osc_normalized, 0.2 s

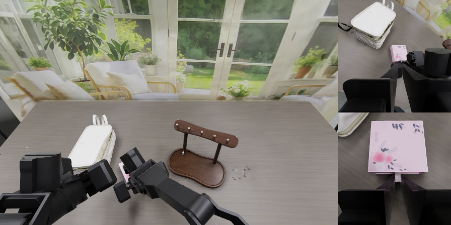R 391 121 20, 43 28 -86, 53 -85 0, 9. L 294 213 213, 70 -8 -71, 32 -85 41, 8. Camera 67 -1 681, 73 2 -68, 3 -100 0

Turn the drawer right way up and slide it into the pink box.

[0.085, -0.064, -0.002, -0.005, 0.009, -0.288, 0.84, 0.153, -0.001, 0.199, 0.362, -0.114, -0.282, 0.81]
